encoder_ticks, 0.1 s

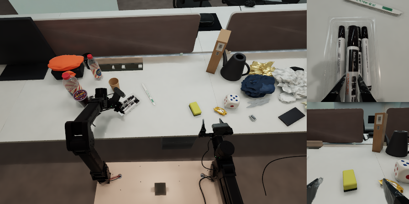R joints 3 0 -1 3 -1 0, 245 -285 161, 100 6 0, 6 -100 0, 88. L joints 2 101 67 -26 28 39, 421 230 74, 46 -47 -75, -71 -71 1, 16. Camera -145 14 969, 54 1 -84, -1 -100 -2
2082,2046,2037,2085,2032,2051,88,2067,3192,2813,1757,2367,2490,16

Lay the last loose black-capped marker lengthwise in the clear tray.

2082,2046,2037,2085,2032,2051,88,2024,3241,2855,1785,2328,2431,0
